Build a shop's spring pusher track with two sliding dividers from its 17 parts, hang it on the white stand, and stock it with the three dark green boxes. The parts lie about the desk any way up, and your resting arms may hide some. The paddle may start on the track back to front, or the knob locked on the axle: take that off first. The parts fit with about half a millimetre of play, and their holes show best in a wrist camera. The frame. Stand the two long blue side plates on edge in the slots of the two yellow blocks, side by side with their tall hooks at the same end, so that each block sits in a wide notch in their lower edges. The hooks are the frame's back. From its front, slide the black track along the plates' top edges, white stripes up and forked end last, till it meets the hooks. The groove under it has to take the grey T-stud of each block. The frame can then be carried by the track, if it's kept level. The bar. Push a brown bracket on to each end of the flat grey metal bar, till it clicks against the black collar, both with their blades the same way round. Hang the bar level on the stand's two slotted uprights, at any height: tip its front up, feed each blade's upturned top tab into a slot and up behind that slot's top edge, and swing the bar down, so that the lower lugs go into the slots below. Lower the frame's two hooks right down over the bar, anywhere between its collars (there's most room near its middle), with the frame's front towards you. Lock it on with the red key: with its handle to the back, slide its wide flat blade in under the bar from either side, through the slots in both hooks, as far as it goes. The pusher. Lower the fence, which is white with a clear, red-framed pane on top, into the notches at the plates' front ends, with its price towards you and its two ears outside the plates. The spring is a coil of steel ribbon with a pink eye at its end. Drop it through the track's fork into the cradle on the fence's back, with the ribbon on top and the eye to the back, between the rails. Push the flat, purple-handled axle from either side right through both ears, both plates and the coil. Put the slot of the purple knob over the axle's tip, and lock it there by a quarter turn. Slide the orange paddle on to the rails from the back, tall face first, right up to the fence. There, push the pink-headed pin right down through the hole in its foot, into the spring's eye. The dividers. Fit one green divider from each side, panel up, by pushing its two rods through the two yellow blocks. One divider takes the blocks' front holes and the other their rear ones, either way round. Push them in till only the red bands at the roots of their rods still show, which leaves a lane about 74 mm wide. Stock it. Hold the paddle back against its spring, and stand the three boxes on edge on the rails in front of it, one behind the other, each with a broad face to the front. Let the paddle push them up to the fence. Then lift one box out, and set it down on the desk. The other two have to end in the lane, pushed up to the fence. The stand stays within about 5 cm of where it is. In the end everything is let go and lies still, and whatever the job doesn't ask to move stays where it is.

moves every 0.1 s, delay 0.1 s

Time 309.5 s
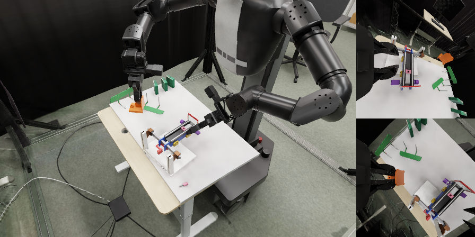C544 R455694470499600499498499400008e474609553 L513703430424565505547549574032e615616379

R510499480500489500493 L502507494499498508500
R515500475500484500493 L494501490498497514500
R513499479500488501493 L502507493499497507500
R511500480500489501493 L501510493498497508500
R515501475500484501493 L493507491498497514500
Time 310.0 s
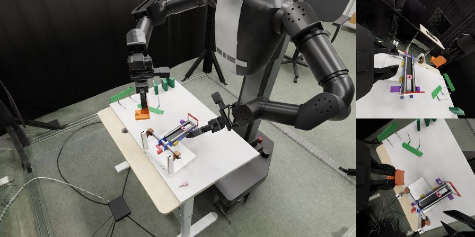C544 R461694461499600498519499402008e473610542 L510703427413549500533558574032e618620382

R513500479500488500493 L500513494499498508500
R511499480500489501493 L499520493498498508500e500520513
R514500475500485501493 L492524491498497514500e495530520
R514500478500488500493 L498525491498497508500
R511501480500490501493 L498528491498497507500
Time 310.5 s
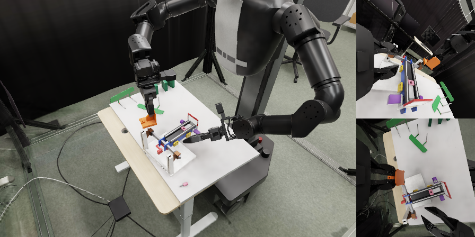C544 R469693449500600498540498409008e474609531 L508710423405532496519565573032e617628388

R514502476500487501493 L492528490498497512500
R517501474500487500493 L495533490498497509500
R514502474500489501493e510503470 L498519495499498504500
R514504474500490501493e512504470 L499506498
R518505474500492500493
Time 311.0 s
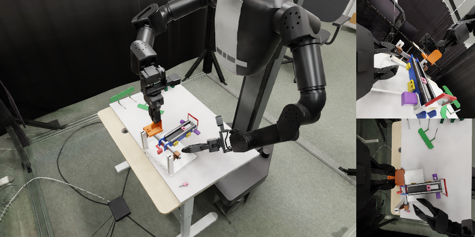C544 R476695437499600497559499419008e477609518 L506721419402519492507569572032e611639397

R513504479500493500493
R506502490500496500493
R503504493500498501493
R503508492500498501493
R506508491500497500493
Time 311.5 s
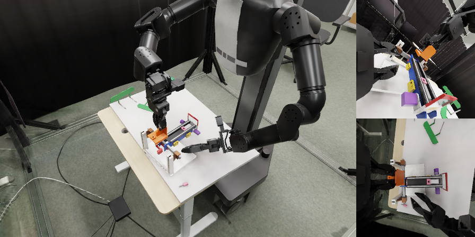C544 R482697430499600497565498424008e481610508 L506721419402519492507569572032e611639397

R504506494
R502505496501498501493
R503505495
R503504495500498500493
R503504495
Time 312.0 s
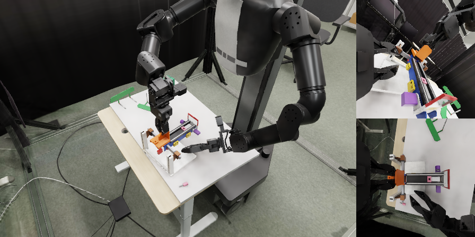C544 R484700426499600497568498427008e484610503 L506721419402518492507569572032e611639397

R501504496500498501493
R501502498
hold
hold
hold
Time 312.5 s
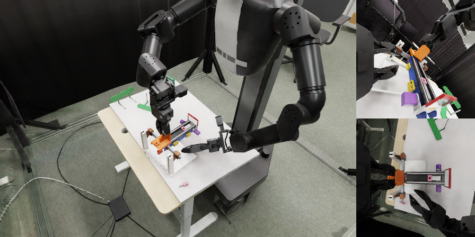C544 R485701425499600497569499428008e485610502 L506721419402518492507569572032e611639397

R499500500500501500493
R500500500500502500493
R500502500
R501504500
R500505500
R501505500
R502506500
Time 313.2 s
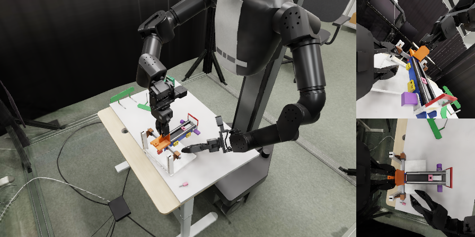C544 R484702425499600497568499427008e486611502 L506721419402518492507569572032e611639397

R502506500
R501505501
R501505501
R501504501
R501504501
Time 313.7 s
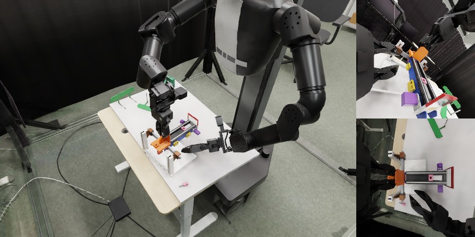C544 R484704425499600497568499427008e486611501 L506721419402518492507569572032e611639397

R501503501
R501503501
R501503501
R501503501
R501503501
R501503501
R501503501
R501503501
R501503501
R501503501
R501503501
R501502501
R501500501
R502500502
R502501502
R502501502
R502501502
R503501502
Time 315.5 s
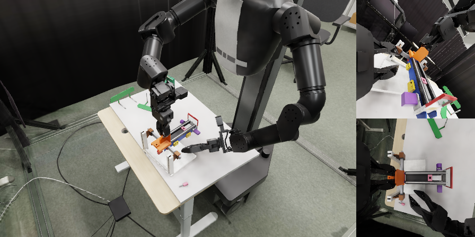C544 R485704425498600497568499427008e486611502 L506721419402518492507569572032e611639397

R503501502
R503501502
R503501503
R503501503
R503501502
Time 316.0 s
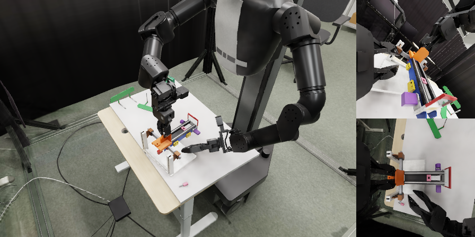C544 R486704426498600497568499427008e485612503 L506721419402518492507569572032e611639397

R503501502
R504501503
R504501503
R504501503
R503501502
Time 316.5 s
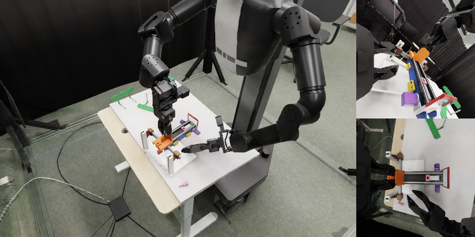C544 R487703427498600497568499427008e485612504 L506721419402518492507569572032e611639397

R502501501
hold
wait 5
R503501502
R505501504
R506501505
